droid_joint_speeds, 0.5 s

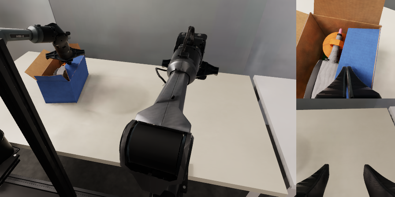R joints -6 55 -52 2 49 -2, 266 -319 269, 70 -7 -71, -10 -100 1, 54. L joints -11 107 -81 30 48 -59, 449 238 141, 49 24 -84, 43 -90 0, 0. Camera -316 -294 630, 75 15 -64, 20 -98 1

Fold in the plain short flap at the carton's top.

[0.00, 0.00, 0.00, 0.00, 0.00, 0.00, 0.46, 0.18, 0.02, -0.48, -0.36, 0.28, -0.02, 1.00]
